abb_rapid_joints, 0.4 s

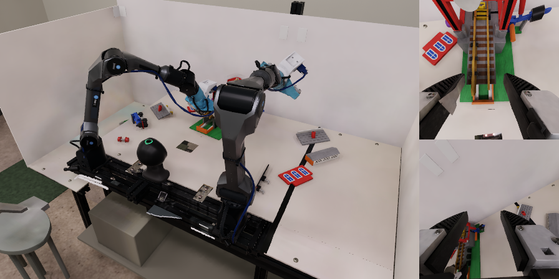R joints 5 77 -59 -27 11 59, 448 -262 407, 92 1 -40, -19 -87 -45, 70. L joints -44 110 -76 33 36 -56, 404 24 210, 57 -8 -82, -14 -99 0, 79. Camera -543 -509 840, 71 40 -57, 49 -87 0
T_ROB_R: MoveAbsJ [4.6,77.1,-58.9,-27.4,11.0,59.5], vmax, fine, tool0;
T_ROB_R: g_MoveTo 69.7;
T_ROB_L: MoveAbsJ [-43.7,110.2,-76.3,33.0,36.2,-56.4], vmax, fine, tool0;
T_ROB_L: g_MoveTo 78.9;

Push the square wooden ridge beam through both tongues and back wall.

T_ROB_R: g_MoveTo 69.8;
T_ROB_L: MoveAbsJ [-42.3,112.6,-77.1,34.3,34.4,-57.7], vmax, fine, tool0;
T_ROB_L: g_MoveTo 80.0;
